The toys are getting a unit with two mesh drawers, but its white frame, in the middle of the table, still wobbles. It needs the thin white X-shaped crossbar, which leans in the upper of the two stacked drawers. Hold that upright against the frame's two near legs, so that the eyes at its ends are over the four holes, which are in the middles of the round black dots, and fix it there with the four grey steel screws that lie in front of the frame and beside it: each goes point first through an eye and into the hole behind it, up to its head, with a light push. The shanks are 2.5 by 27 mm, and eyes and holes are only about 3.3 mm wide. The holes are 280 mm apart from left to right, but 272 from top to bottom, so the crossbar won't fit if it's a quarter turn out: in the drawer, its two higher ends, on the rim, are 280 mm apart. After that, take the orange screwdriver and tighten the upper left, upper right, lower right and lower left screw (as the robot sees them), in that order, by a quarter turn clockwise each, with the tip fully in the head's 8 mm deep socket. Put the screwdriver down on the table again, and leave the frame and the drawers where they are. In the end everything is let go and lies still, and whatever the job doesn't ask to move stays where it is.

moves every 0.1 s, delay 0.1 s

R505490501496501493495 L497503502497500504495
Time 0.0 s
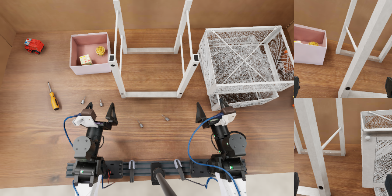C571 R566681313478503598597510522096 L459680308513503599595471488095

R509480503491503487495 L495506505495500507495
R513462506491502482492 L493508507492501511493
R513447508495501480494 L493503508493502512495
R514449511494499479492 L493496508495504513493
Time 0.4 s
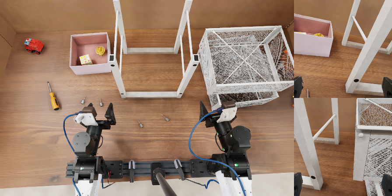C571 R568682314482519596598504518089 L457686310512512599596474492088

R513453513492497478494 L494493509496505513495
R515454517492496479491 L493495510496506513492
R516454520492495479493 L492496511496506513494
R518456523491493480491 L489498512495507513491
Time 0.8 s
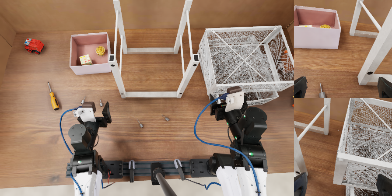C571 R575671319489541591597485518076 L452691312510527596599485494077

R520458526491492480494 L488499513495507512493
R523462529491490482491 L486500514495509511489
R524465530491489483493 L484502515495509511492
R517472522495491487500 L490497512498509509500
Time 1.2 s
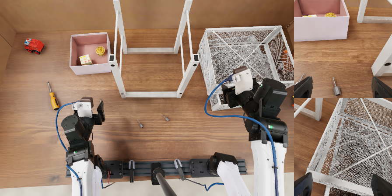C571 R583664327493561579593474528065 L447696315510539591599493492064

R518474522497490489492 L489498512499509508492
R522477523494489490493 L484500513499509507492
R521480524495490491500 L484498513500508506500
R522485525495489492492 L485501511501509505493
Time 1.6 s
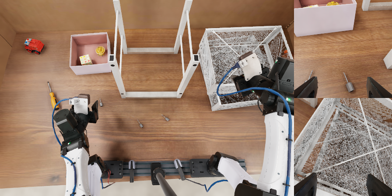C571 R591661334494572570587470539056 L441701318512548587599497488054

R526487524493488493492 L484502511502509505493
R527488525494489493500 L484500512502509504500
R528494525495488494492 L485502510502509504492
R528498523495487495492 L484502510503508504492
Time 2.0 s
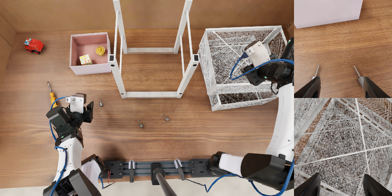C571 R598662340493580559583472549049 L436707319515553584599497484048

R531500523494487496500 L483504510503508503500
R530507522494487498493 L483505509503507502494
R530511521495487499493 L482505508504507502494
R528512518496487499500 L484504507505507502500
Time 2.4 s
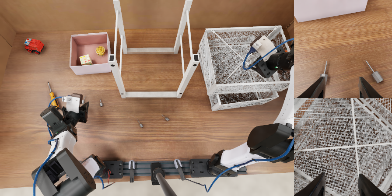C571 R609668347488589545576479562036 L430713320519555581598497480036

R521506514499490499500 L488501507505506502500
R513506512500492500500 L491500507505506502495
R508505511500493500500 L492499508505505502495
R506507511500495501500 L492500508505504502500
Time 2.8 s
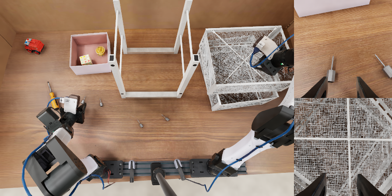C571 R616674350485592537570484570035 L427717320522555581597497476031

R506507509500496501500 L493499507505503501500
R505505507 L494499507504503501500
R505501507501498500500 L494498506504503501500
R505501507 L494497507504503501500
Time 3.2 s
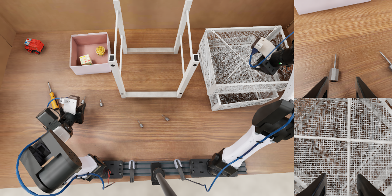C571 R617678351483593533568487573035 L425719320522554581597497475030

R505503507501498501500 L494496507504502501500
R505503506500498501500 L494496507504502501500
R505502506 L494497506504502501500
R505498506 L494496506504502501500
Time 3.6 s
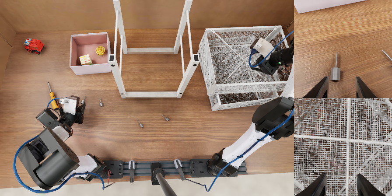C571 R617681352481593531566489574035 L425720320523554581597497474030

R504495505 L495494506503502501500
R504494504 L496493506504502501500
R504495504 L496493506504502501500
R504495504 L497494505503502500500
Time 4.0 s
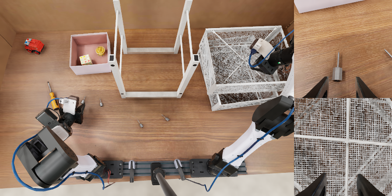C571 R618682353481594530566490575035 L424721321523554581597498474030

R504495504 L497495505
R503496503 L498496503
R500497502
R499499502
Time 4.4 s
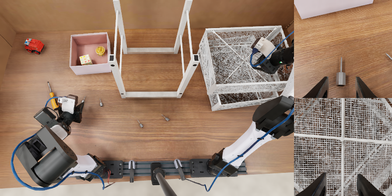C571 R619681353482593531566488574035 L423719322524552582596499473030

R499499501
hold
hold
hold
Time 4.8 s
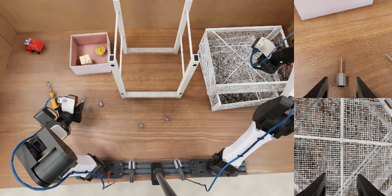C571 R619681354481593532566488574035 L423719322524551582596499472030

hold
R499503501 L501503501
R498505502 L500504501
R497508503 L500505502
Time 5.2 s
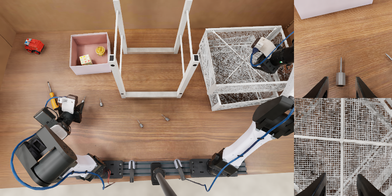C571 R619680354481593532566488574035 L423719322525552582596498472030

R496511503 L500504503
R495512500 L500503503
R495512500 L501504502
R495512500 L501505503
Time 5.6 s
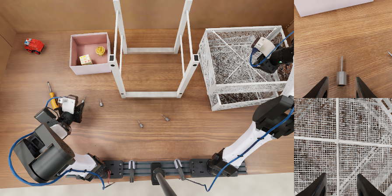C571 R619682355482592534566486574035 L423721322525552582596498472030

R494514501499501500500 L501506502
R493515501 L502507502
R492510499 L502505502
R491506499 L503505502
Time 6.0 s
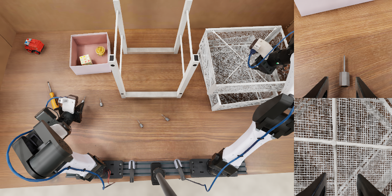C571 R620686356482592534566486574035 L422722323524551582596499472030

R491506500 L503505502
R491507500 L504507503
R491506500 L504507502
R492507500 L505507502
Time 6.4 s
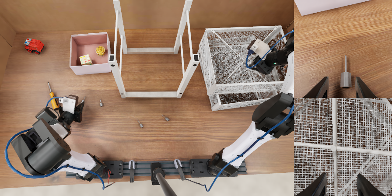C571 R619688357481592534566486574035 L422723323524551583596500472030

R492508499 L504507502
R492508499 L505508502
R492508499 L504508501
R492507499 L504508501
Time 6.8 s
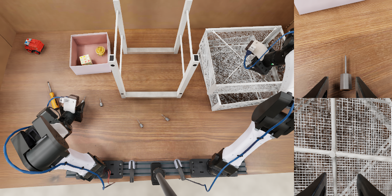C571 R618690358481592534566486574035 L422725324525550583596500472030

R493505498 L504506501
R493502497 L504505500
R494501497 L504504500
R494501497 L503504500
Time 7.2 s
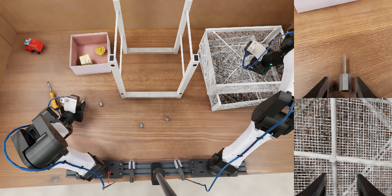C571 R618692358481592534566486574035 L422725325525551583596499472030

R494501497 L504504499
R496498498 L504503499
R499495499 L503503499
R500494499 L503503498
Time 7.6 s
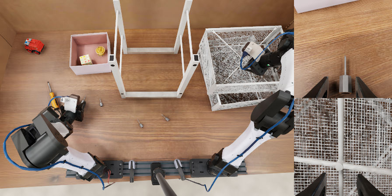C571 R616693358480593532566488574035 L423726325524551583596499472030

R500495499 L503502498
R500497499 L503502497
L501501498
hold
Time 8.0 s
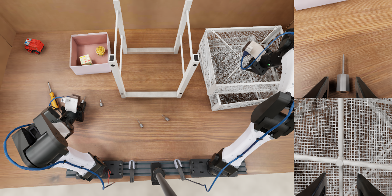C571 R616692358482593533567487573035 L423726325524552582596498473030

hold
R500500500500499500466 L501500499500501500470
R500500500500499500466 L501500499500501500470
R500500500501499500490 L500500499500501500488
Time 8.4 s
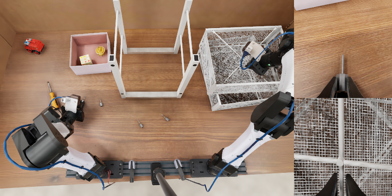C571 R616692358482593533567487573011 L423726325524552582596498473012

L500500500500501500488
L500500500500500500488
hold
R500494502502499501497 L500496500
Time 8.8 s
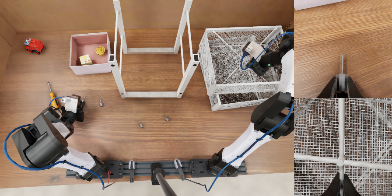C571 R616692357482593533567487573004 L423726325524552582596498473012

R500488503503499501497 L500492500
R500473505507499501497 L499485501
R500458508511499501497 L497479502
R500459509511499500497 L494479505503500503490
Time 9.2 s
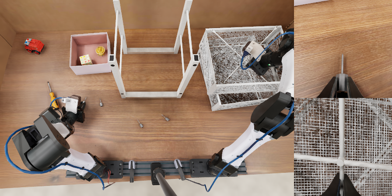C571 R616691357482593533566487574004 L425726323526553581596495473012

R499452510514499500497 L492478507504500504490
R499449509514500501497 L492479508504500504490
R499448509514500501497 L491476510505500505490
R501454508512500501497 L490477511505500505490
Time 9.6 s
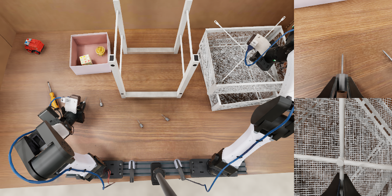C571 R615680360481589542565479573004 L426722322527554580596493473012

R501460506511500502497 L490480510505500504490
R502466505510500502497 L491483509504500504490
R502470504508501502497 L491483509504500504490
R501472504507501502497 L491483509505500505490
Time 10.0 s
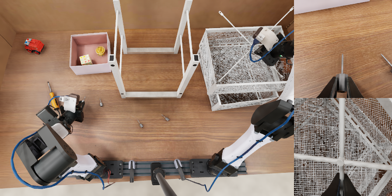C571 R615671362481585549565474571004 L426720322527554580596493473012

R501475504507501501497 L490483510505500505490
R502480504506501502497 L491484509504500504490
R502483503505501502497 L491485509504500504490
R502481504506501502497 L491484509505500505490
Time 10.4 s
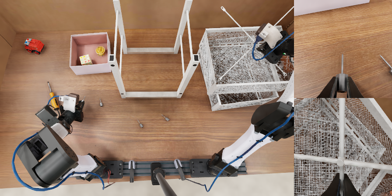C571 R615665363481583553564470570004 L426719322527554580596493472012

R502482503505501502497 L491484509505500505490
R502485503504501502497 L491485509505500504490
R503488503504501502497 L492486508504500504490
R503493503502502503497 L492487508504500504490
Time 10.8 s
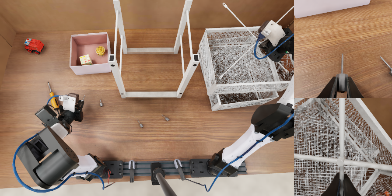C571 R615661363481581555564467570004 L425718323526554580596494472012

R503495502502502503497 L491487509504500504490
R503495502502502503497 L491487509504500504490
R503496502502502503497 L493489507504500503490
R503496503 L496493504502500502490
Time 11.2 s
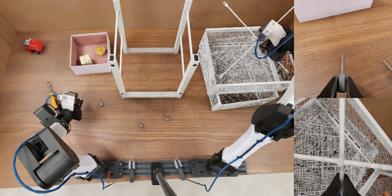C571 R615661363481581556565468569004 L424716324526553581596496472012

R502497503 L498497502
R501500503 L498498502
R501504502 L499499500
R501505501
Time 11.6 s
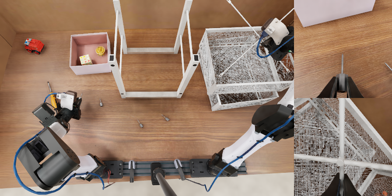C571 R615658364480579558566467568004 L423715325525552582596498472012

R501505501
R501504501
R501503500
hold
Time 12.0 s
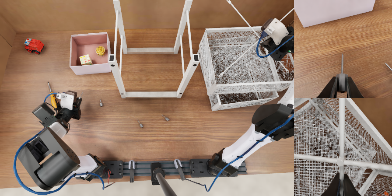C571 R615659364480579558566468568004 L423715325525552582596498472012

hold
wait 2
R499486500503499500497 L505493504499499499490
R499471500507500500497 L510486508498498498490
R499457501511500500497 L512480512497497497490
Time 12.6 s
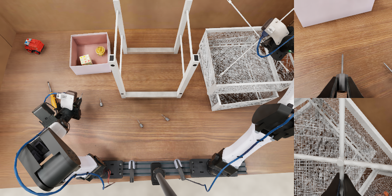C571 R616658364480579558566467567004 L424714325525552581596498472012

R498465500510500501497 L507486509497497497490
R491469493509500503497 L507488508496495496490
R484471485507502505497 L510488507495495496490
R478462477509503505497 L513483508496495495490
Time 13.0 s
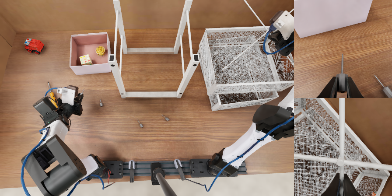C571 R616649365480573566567461563004 L428708328526553580596495472012

R479461477509502503497 L507487507497495497490
R475464472509502504497 L507487506497494496490
R472474468508503506497 L510487505496494496490
R469480464506504507497 L513482505496494496490
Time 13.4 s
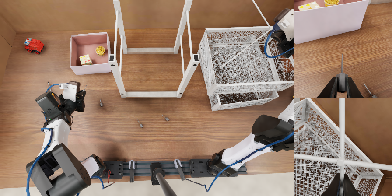C571 R611639359480566573570458558004 L432703329526555580596492474012

R474482470505503506497 L507486505497494497490
R472486470506502506497 L507487504497494497490
R469494470506502506497 L510487503496494496490
R464499464505502507497 L513482503497494496490
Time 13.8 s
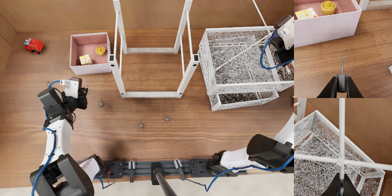C571 R605635351480560578574457552004 L435698330526555579597489476012

R471495472504501505497 L507485504499494497490
R468499474504500504497 L507486503498494497490
R466507477504500503497 L510487501497494496490
R460515473503500503497 L513482501498494496490
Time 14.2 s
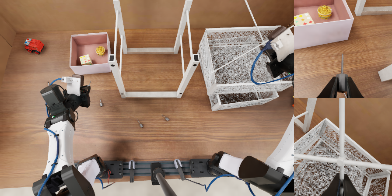C571 R596635342478554582576457548004 L441692330526556579597486479012

R471509478502502502497 L508484502499494497490
R473511480502503500497 L507485501498493497490
R473517482503503499497 L509486500497493496490
R468524479502502499497 L512482499498493496490
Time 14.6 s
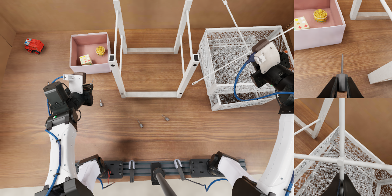C571 R585638336476549584576456548004 L445686330525556579597483481012

R479517483502503499497 L507485501499494497490
R480516484503504499497 L507485500499493497490
R477520485504504498497 L509486498498493496490
R471525482505504498497 L512482497499493496490
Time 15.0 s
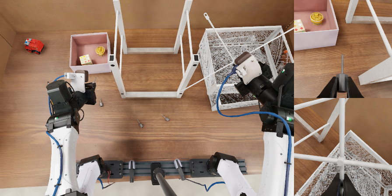C571 R576642332475545586575453547004 L449681329525556579597481483012

R483518486504505498497 L506485500499494497490
R485518487505507499497 L506485499499493496490
R481519487507506500497 L508486497498493496490
R474523483508505500497 L511482495499493495490
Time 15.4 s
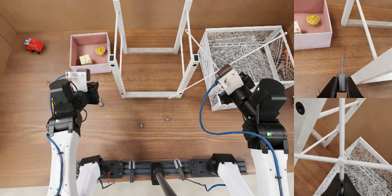C571 R564648327473538588573448545004 L454675327525556579596477486012

R487517487506507500497 L506484498500493496490
R489517492506509502497 L505485497500493496490
R485518495509509503497 L506486495499493496490
R477523493510508504497 L509482494499493495490
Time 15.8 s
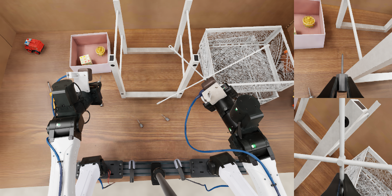C571 R555652323471530591572445542004 L457670325525554580596473488012

R489520495506509502497 L505485497500493496490
R492520499504511502497 L504485496500493496490
R486517502506510502497 L506486494499493495490
R477522502506508502497 L508482492500493494490
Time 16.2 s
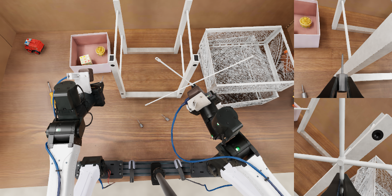C571 R542656321468517593575444536004 L461664322526553581595469490012

R488525503502509499497 L504485496500493495490
R490527505501510496497 L503486495500492495490
R486523506503510496497 L504486493499492495490
R478527507503508494497 L506483490500492494490
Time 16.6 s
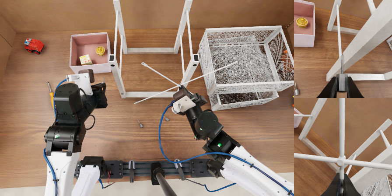C571 R532662323469511594576444531004 L465658318526551582593465492012

R489526505501508493497 L502485494500493495490
R491528504501508491497 L500486494500492495490
R488527503503508492497 L501487492499493495490
R484532503502507490497 L503486490500493494490
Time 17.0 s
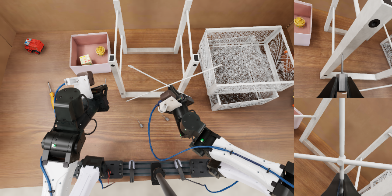C571 R523668325472508596576441527004 L467653314526549583592461494012

R491531501500506489497 L501486493501493495490
R497525502501506491497 L499489494500493495490
R499518503502506494497 L498491494499493495490
R499520503501505493497 L498494496499494496490
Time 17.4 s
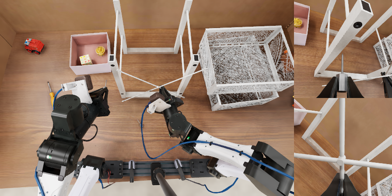C571 R517675327474508596573436525004 L469648310527546585590457495012

R500517502500504493497 L499494497500494496490
R500512502501504495497 L498495498500494497490
R500508501502504496497 L498496499499495497490
R500507501501504497497 L497496500499495498490
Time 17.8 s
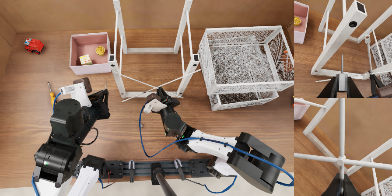C571 R516681329476509597570433524004 L470645307527545585588453496012

R500505501501504497497 L498496499499495498490
R499503501502503498497 L498497499499495498490
R499500501502503498497 L497497500500495498490
R500499500502503498497 L497499502500496499490
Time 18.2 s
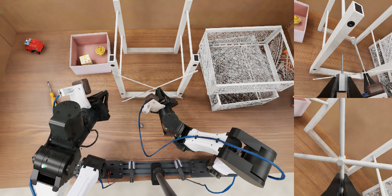C571 R515685329477510597569432523004 L470644306527544585587451497012

R501495500502503499497 L497500503499496499490
R501494500502503499497 L497501504499496500490
R501494500502503500497 L497501504499497500490
R501494499502503500497 L498501504499497500490
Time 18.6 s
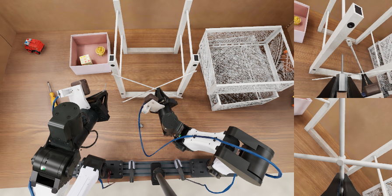C571 R514686330477510597568430523004 L470643305527544586587451498012

R501494500501503500497 L498501504
R500495500 L499502503
R500496501 L499502503
R501498500
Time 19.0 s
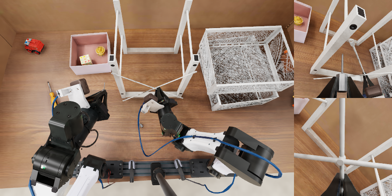C571 R515685329480509597568430521004 L469643306525544586587450500012

hold
hold
hold
hold
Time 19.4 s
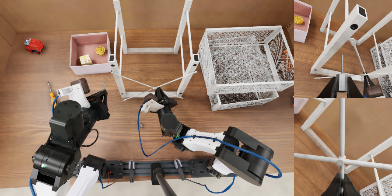C571 R515685330480509598568430520004 L469644306525545586587451501012

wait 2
R500498501 L504500504
R499498502 L508500509
R499497504501500502497 L510500514
R498497506 L511501516
R498497505 L507500511
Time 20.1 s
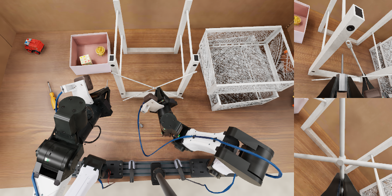C571 R515685330480509598568430520004 L471644309525545586587451500012

R497499506 L506499510
R498501507500501501497 L505497509
R499501508 L506497510
R499503506 L504498506
